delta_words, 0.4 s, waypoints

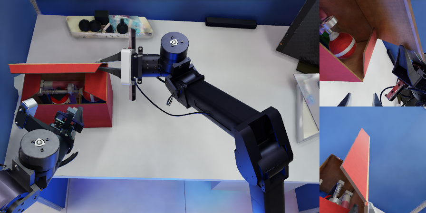R -108 628 405, -100 0 -2, -2 -59 81, 11. L -155 646 282, 23 41 88, 43 -86 28, 22. Camera 868, 5 90 43, 100 -5 0

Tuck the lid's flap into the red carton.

R left 1 down 20 near 21 tipaway 19 tipleft 1 close 1 L right 4 down 5 near 2 tipaway 4 ccw 9 tipright 17 close 1
